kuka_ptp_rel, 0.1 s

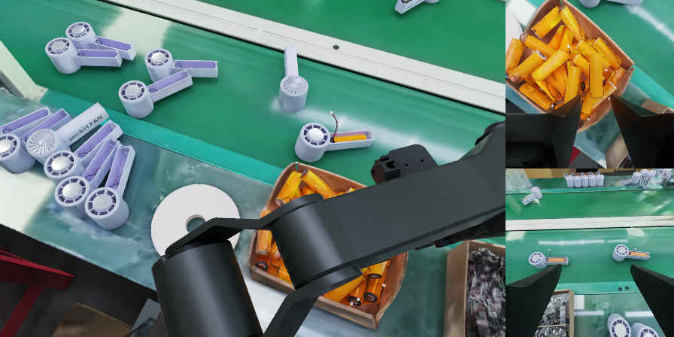R joints 0 70 73 -44 -1 1, 353 -311 279, 75 0 -66, -1 -100 -2, 86. L joints -47 110 100 -80 -13 -86, 274 73 146, 16 16 -97, 63 -78 -2, 36. Camera 58 190 614, 43 18 -88, 38 -92 0

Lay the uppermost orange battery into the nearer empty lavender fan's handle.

L: PTP_REL {A1 0.03, A2 0.05, A3 -1.16, A4 1.21, A5 -0.21, A6 -0.11}
L: GRIP(36.3)
